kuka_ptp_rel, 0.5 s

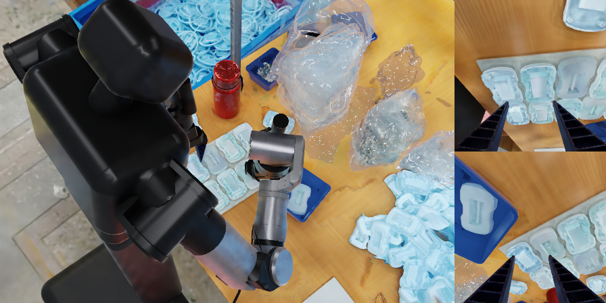R joints -26 -32 30 -113 -38 94 82, 319 -116 78, 8 12 -99, -83 56 0, 51. L joints -13 31 -43 -126 36 92 -51, 177 44 58, -4 -26 -97, 99 -15 0, 67. Camera -148 -560 1464, 27 36 -89, 80 -60 0

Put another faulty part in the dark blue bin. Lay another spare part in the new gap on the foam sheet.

R: PTP_REL {A1 -10.72, A2 11.57, A3 18.84, A4 8.77, A5 1.79, A6 -0.96, A7 -7.13}
R: GRIP(50.9)
L: PTP_REL {A1 -6.96, A2 8.73, A3 6.90, A4 9.60, A5 9.57, A6 0.13, A7 13.81}
L: GRIP(67.8)
